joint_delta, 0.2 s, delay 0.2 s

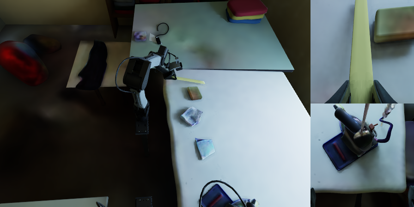R joints -12 77 99 -84 -7 -11, 274 -306 319, 49 2 -87, 2 -100 -1, 98. L joints 63 84 52 -35 35 53, 227 509 111, 65 2 -76, 6 -100 2, 25. Camera 55 -208 967, 3 52 -85, 100 -6 0

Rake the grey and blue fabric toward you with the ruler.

L561647603555604562475
